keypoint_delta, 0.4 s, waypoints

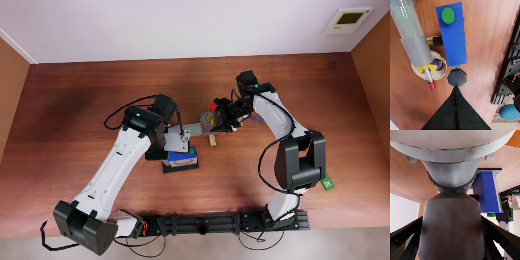R 52 759 321, -76 64 -11, 15 1 -99, 74. L -121 709 195, 0 100 0, 4 0 -100, 0. Camera 903, -1 94 35, 100 1 0

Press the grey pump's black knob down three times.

R502521501514519483511509503 L501510498498500500498500500
